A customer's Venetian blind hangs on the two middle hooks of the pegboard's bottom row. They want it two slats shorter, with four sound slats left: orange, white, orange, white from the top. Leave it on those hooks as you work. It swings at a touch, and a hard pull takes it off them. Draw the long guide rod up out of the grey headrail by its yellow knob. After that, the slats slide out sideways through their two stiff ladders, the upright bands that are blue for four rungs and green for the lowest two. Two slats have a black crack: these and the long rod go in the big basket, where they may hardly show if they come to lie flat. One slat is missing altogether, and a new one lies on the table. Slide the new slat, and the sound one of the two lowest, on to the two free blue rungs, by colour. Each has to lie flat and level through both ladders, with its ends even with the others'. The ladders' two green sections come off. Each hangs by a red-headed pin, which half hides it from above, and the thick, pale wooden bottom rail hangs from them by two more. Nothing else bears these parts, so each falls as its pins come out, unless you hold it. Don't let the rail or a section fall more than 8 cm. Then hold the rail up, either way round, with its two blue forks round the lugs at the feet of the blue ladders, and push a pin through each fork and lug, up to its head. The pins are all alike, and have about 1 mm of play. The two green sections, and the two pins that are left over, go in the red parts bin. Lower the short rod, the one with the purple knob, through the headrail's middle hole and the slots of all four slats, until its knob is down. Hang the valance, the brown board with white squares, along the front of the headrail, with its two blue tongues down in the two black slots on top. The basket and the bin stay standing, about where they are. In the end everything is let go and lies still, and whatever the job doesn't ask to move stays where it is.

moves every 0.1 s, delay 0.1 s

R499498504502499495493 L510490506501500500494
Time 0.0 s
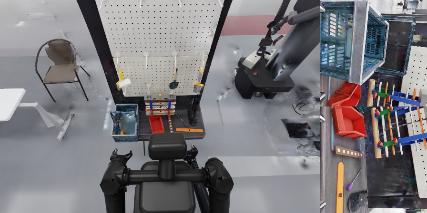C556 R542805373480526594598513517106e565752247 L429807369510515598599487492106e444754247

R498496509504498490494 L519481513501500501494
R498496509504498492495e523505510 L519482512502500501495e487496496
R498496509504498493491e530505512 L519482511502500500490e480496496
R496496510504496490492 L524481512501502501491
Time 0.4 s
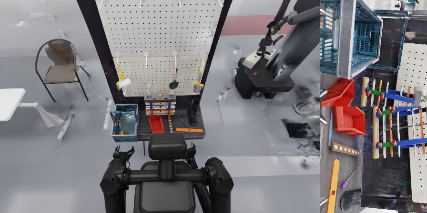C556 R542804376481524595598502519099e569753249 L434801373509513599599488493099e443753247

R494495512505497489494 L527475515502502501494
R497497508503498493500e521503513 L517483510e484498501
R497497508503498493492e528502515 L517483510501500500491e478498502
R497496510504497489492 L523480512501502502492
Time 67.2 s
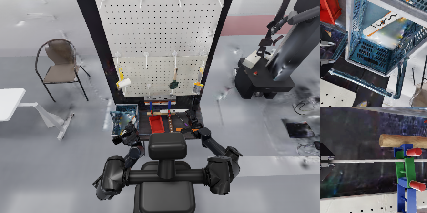C556 R557795441463500593500400500005e598747321 L445772399486557581461422549021e422762288

R527497501
R526498501
R530498501
R541497502
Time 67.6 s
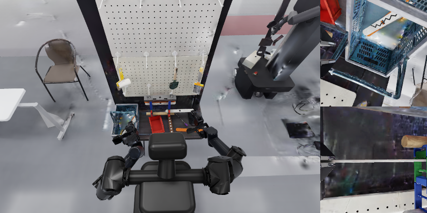C556 R569795441463500593500400500005e601744322 L445772399486557581461422549021e422762288

R527497502
R527497502
R531497501
R540496502
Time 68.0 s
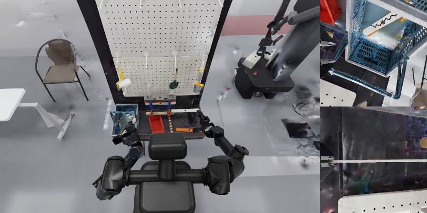C556 R582794442463500593500400500005e604741324 L445772399486557581461422549021e422762288

R526497502
R513481501
R505465499500499501496
R502458498
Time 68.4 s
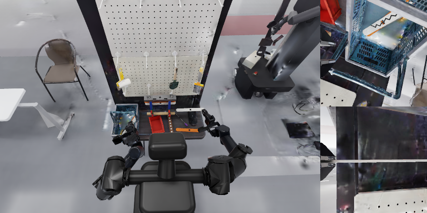C556 R588788442464501593500400501005e607738323 L445772399486557581461422549021e422762288

R495460498500500501496
R487476498
R488490498e501503492
R489499498e497506495
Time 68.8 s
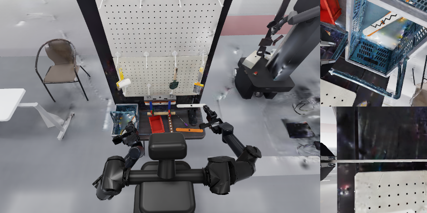C556 R586779442464502593500400502005e614735317 L445772399486557581461422549021e422762288

R491498499
R492498500
R491499499
R491498499
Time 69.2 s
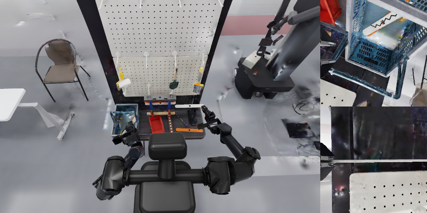C556 R583779442464501593500400502005e613736316 L445772399486557581461422549021e422762288

R493498499
R497498500
hold
hold
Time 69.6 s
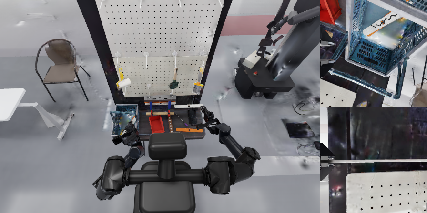C556 R582779442464501593500400502005e613737316 L445772399486557581461422549021e422762288

R499498500
R498498500
hold
hold
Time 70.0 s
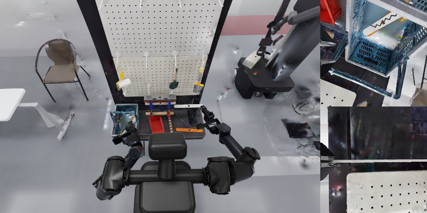C556 R581778442464501593501400501005e613737316 L445772399486557581461422549021e422762288

hold
hold
hold
hold
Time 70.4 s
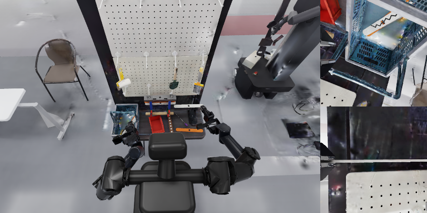C556 R581778442464501593501400501005e613737316 L445772399486557581461422549021e422762288

hold
hold
hold
hold
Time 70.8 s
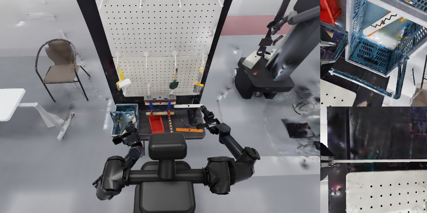C556 R581778442464501593501400501005e613737316 L445772399486557581461422549021e422762288

hold
hold
hold
hold
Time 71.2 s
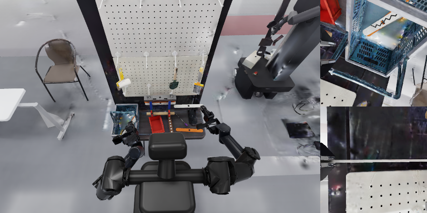C556 R581778442464501593501400501005e613737316 L445772399486557581461422549021e422762288

hold
hold
hold
hold
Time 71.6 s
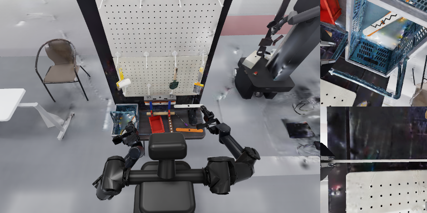C556 R581778442464501593501400501005e613737316 L445772399486557581461422549021e422762288

hold
hold
hold
hold
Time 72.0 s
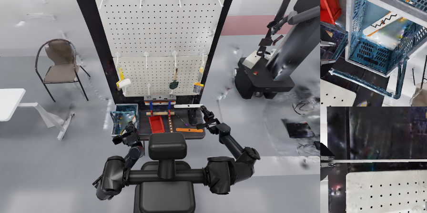C556 R581778442464501593501400501005e613737316 L445772399486557581461422549021e422762288

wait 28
R491501501
R481501502
R474501501
R474501500500499500496
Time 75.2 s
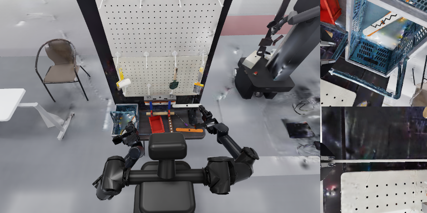C556 R576778442464501593501400501005e612738316 L445772399486557581461422549021e422762288

R473501499
R472501499
R466501498
R463501498
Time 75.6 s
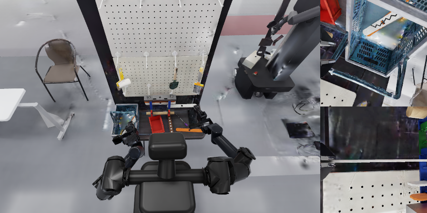C556 R564778442464500593500400501005e608741317 L445772399486557581461422549021e422762288

R467501498
R468501499
R466502499
R465501499
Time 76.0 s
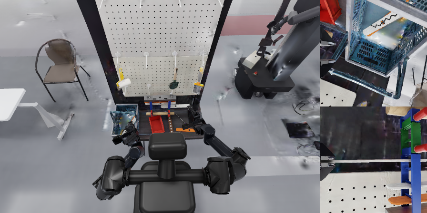C556 R551779441464501593500400501005e603745317 L445772399486557581461422549021e422762288

R466500499
R465499500
R476499500
R481499500
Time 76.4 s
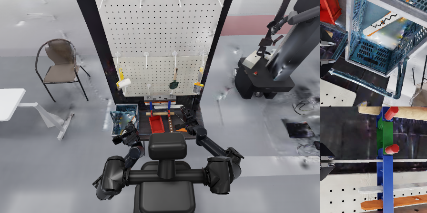C556 R538779440463501593501400501005e597749319 L445772399486557581461422549021e422762288

R482500501
R476501500
R480501500
R486501501
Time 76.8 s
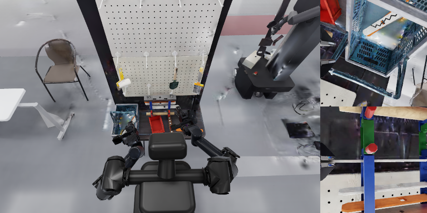C556 R531779440463500593501400501005e593750320 L445772399486557581461422549021e422762288

R492501501
R494501501
R494501501
R492500501
